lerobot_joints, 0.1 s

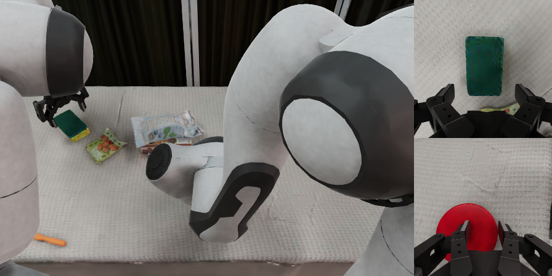R joints 28 9 12 -153 -50 137 117, 310 -89 46, 18 -50 -85, -97 -24 -6, 40. L joints -14 30 29 -117 -22 141 -62, 577 400 77, 0 0 -100, 73 -69 0, 85. Camera -112 -25 837, 63 2 -77, 3 -100 0
{"right_j1.pos": 27.8, "right_j2.pos": 9.5, "right_j3.pos": 12.0, "right_j4.pos": -152.6, "right_j5.pos": -50.4, "right_j6.pos": 137.0, "right_j7.pos": 117.1, "right_grip.pos": 48, "left_j1.pos": -14.2, "left_j2.pos": 29.9, "left_j3.pos": 29.2, "left_j4.pos": -116.8, "left_j5.pos": -22.5, "left_j6.pos": 141.3, "left_j7.pos": -62.1, "left_grip.pos": 100}

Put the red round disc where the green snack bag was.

{"right_j1.pos": 26.2, "right_j2.pos": 3.7, "right_j3.pos": 11.7, "right_j4.pos": -157.4, "right_j5.pos": -41.1, "right_j6.pos": 133.8, "right_j7.pos": 120.2, "right_grip.pos": 36, "left_j1.pos": -14.2, "left_j2.pos": 29.9, "left_j3.pos": 29.2, "left_j4.pos": -116.8, "left_j5.pos": -22.5, "left_j6.pos": 141.3, "left_j7.pos": -62.1, "left_grip.pos": 100}
